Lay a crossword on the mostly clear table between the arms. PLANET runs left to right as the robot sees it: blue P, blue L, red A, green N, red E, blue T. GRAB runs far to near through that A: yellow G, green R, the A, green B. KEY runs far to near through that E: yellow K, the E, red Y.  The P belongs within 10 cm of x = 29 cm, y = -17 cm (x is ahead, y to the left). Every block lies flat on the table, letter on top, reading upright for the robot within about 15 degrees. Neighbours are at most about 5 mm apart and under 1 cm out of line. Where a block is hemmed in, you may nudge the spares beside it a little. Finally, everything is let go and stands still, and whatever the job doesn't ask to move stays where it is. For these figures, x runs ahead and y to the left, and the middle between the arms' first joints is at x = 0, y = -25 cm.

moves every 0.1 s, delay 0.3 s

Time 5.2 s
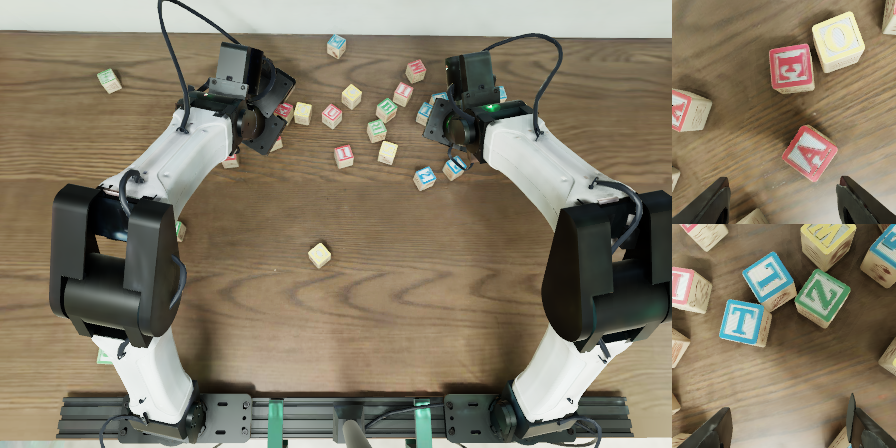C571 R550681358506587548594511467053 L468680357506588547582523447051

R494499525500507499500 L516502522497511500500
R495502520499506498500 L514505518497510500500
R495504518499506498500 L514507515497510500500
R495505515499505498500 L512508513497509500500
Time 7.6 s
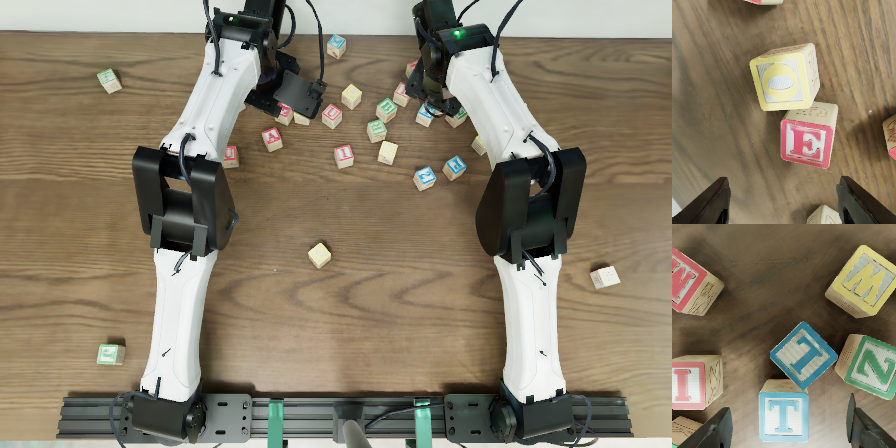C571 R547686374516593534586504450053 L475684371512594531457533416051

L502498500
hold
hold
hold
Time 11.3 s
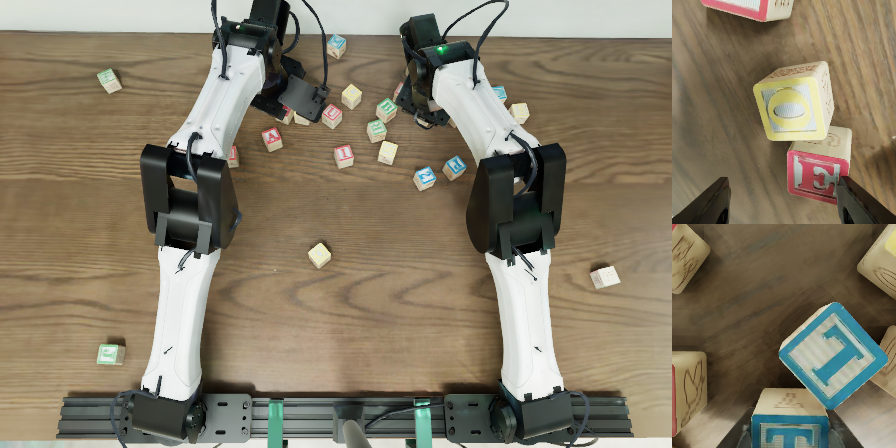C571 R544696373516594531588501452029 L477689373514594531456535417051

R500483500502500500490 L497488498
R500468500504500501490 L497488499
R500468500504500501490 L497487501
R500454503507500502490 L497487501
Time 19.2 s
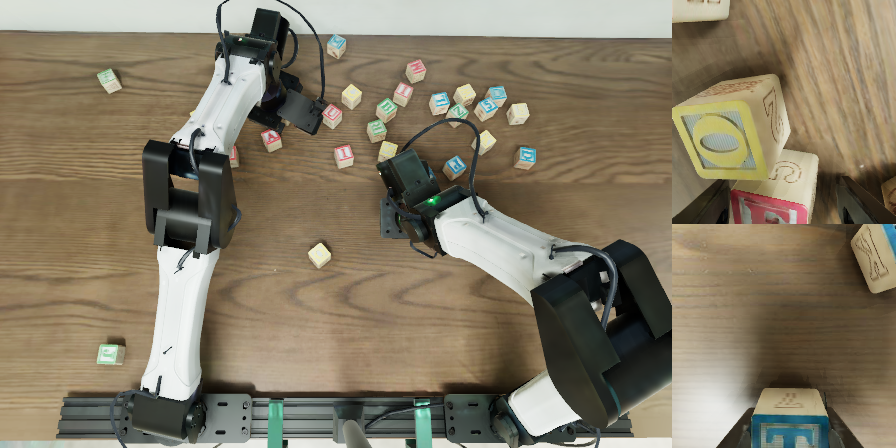C571 R529696316498594534600502501029 L476697370512596526457529414051

L501495501
L501495501
L502495501
L501495501
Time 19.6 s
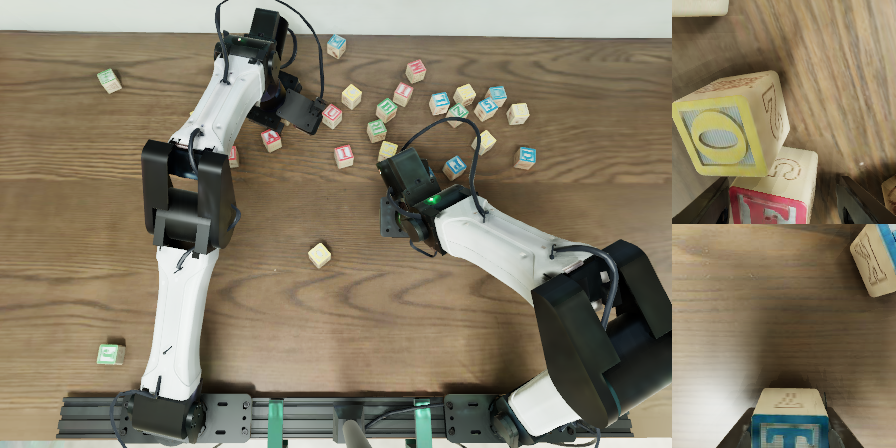C571 R529695317498594534600502501029 L475697370512596526458529414051

L501495501
L501496501
L501496501
L501497501
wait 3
R500500500500500500518 L501499500500500500470
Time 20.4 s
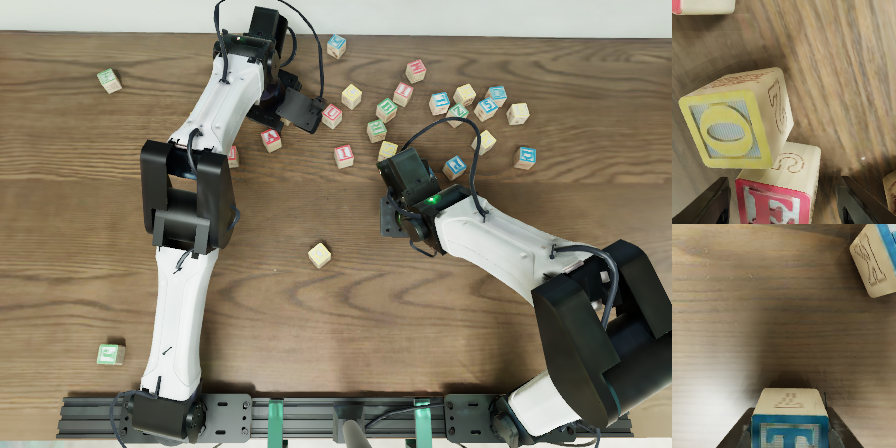C571 R529695317498594534600502501029 L475696370513596527458530414051

R500500500500500500518 L501499500500500500470
R500500500500500500512 L501499500500500500485
L501500501500500500488
L501500501500500500488
L501500501500500500488
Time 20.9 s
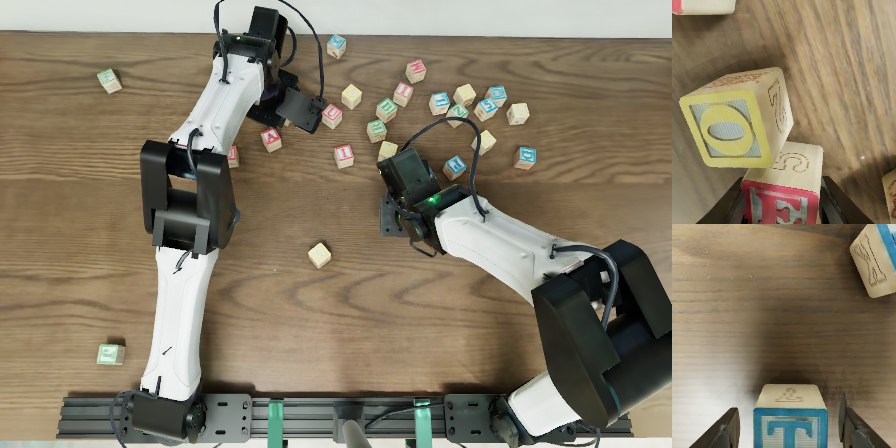C571 R529695317498594534600502501046 L475696370513596527458530414033

R500488500502500501500 L501486501502500500490
R500475500504500502500 L501472501504500500490
R499462502508500504500 L501456502507500499490
R497451505511500506500 L501444504509500498490
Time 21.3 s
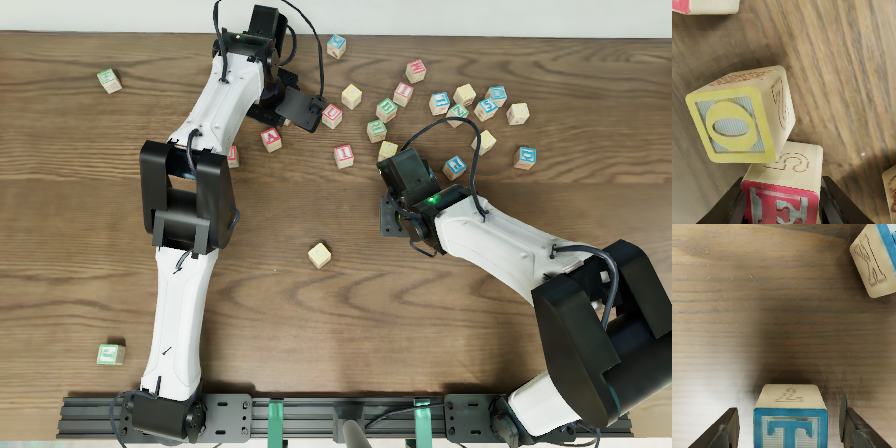C571 R529696316498594533600502501046 L475695370513596527458529414033

R504458509505506507508 L501457502504478492490
R511468513499512507508 L501478501498457484490
R518480522495516508500 L500496500492441478490
R522488526494517509500 L500504499489434476490
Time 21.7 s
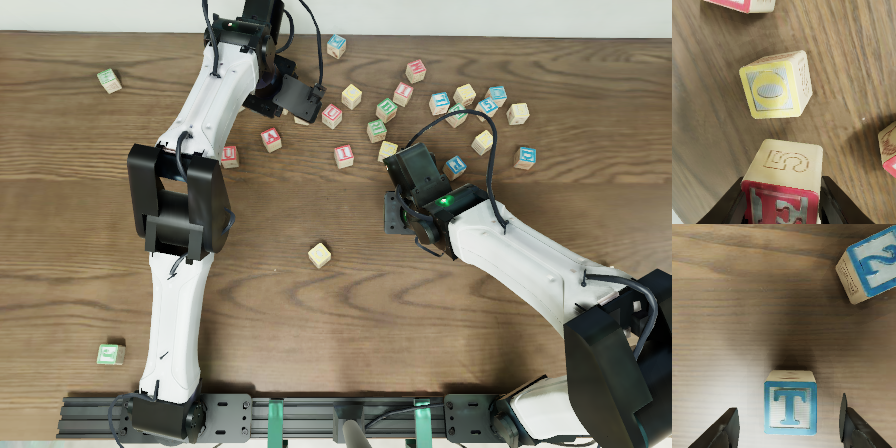C571 R530684317496592538600504500050 L475681371514593533461536415033

R516498519494513508500 L500505499491447481490
R516504517492512507500 L500505499491446480490
R517504519491513507500 L500505499490442479490
R514503519494511507500 L500505498491452482490
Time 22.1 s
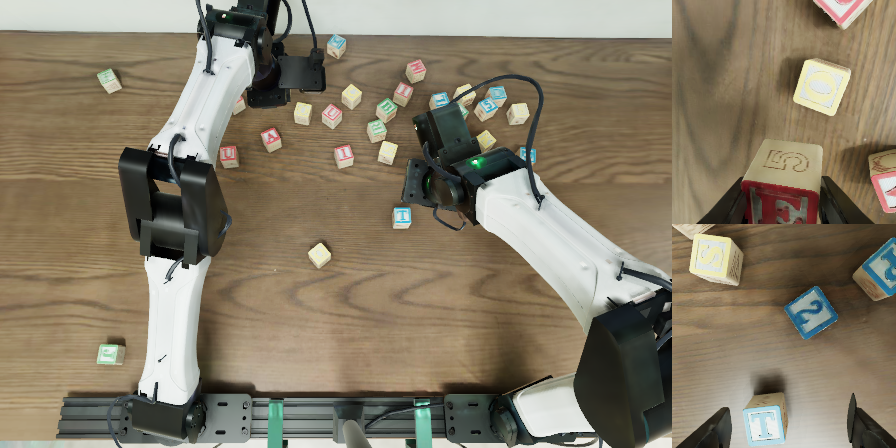C571 R539678326498594535598510481053 L475678372513593535519532407033

R516503520494513506500 L502501491492462491490
R518503521493514506500 L504497484492472499490
R515504519494512506500 L503495488495480502490
R518505520494513506500 L510493483498483504490
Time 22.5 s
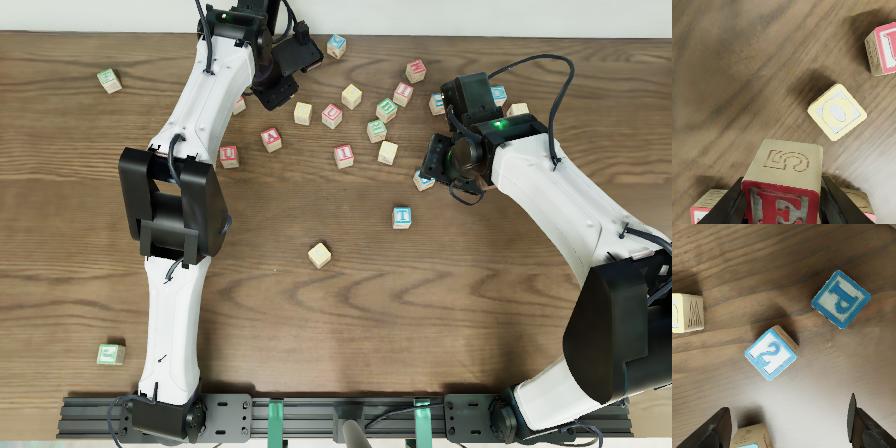C571 R546678332498596528594511467053 L474679371512594533563519425033

R519504521493514506500 L512496472497483507490
R515504519495512505500 L509498472497486506490
R518505520494513504500 L509500468497485508490
R519504522492515504500 L507503463496483509490
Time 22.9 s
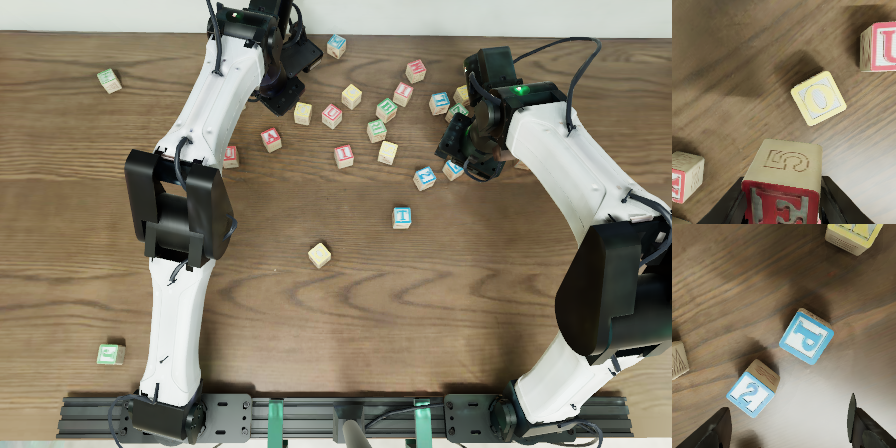C571 R554678340498598521587512452053 L476678365503596528575516436033

R515505521495513504500 L504505469496485508490
R518509522495514504500 L506505467497484509490
R520511522493515504500 L505506464497482510490
R516512520495513503500 L503506468497485509490
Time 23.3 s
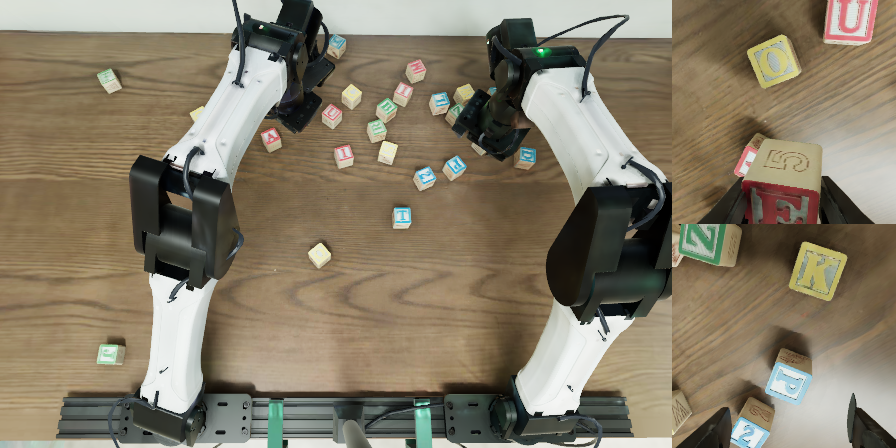C571 R563678348499599515578510438053 L481676354494597524581519444033

R515522517495515502500 L504514472498484510490
R512526514493517502500 L501522474499482511490
R508523511494513502500 L498521479499485510490
R504518505496509501500 L496525486498490508490
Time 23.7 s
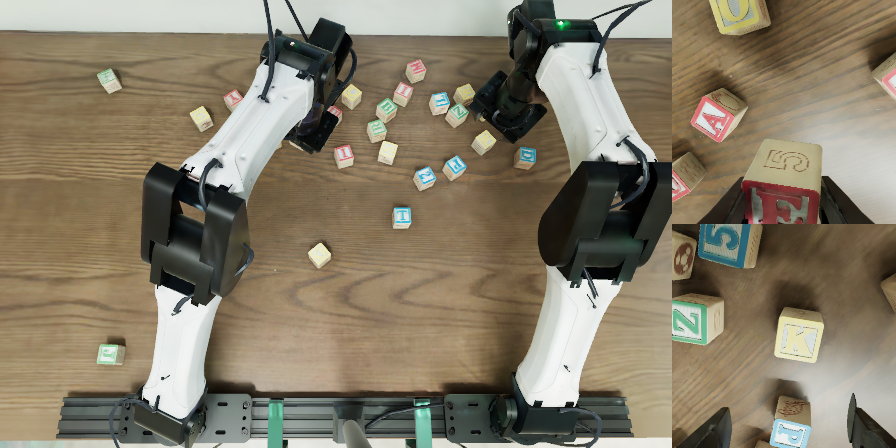C571 R570680354500600509568507427053 L484677345485597520586523454033

R500509501498505501500 L494528493497493507490
R498503501 L492532494495496507490
R497504499 L493536494494497507490
R497506498 L494536494494498506490
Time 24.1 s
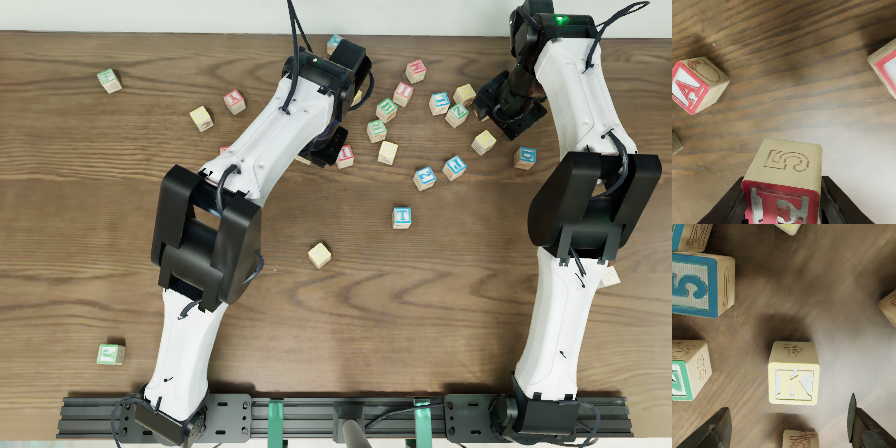C571 R573685357500600505560504420053 L485680341478596518589527464033

R497507498 L495534495495499506490
R497506498 L495531495496499506490
R497506498 L495532495495499506490
R498504499 L494533494495499506490
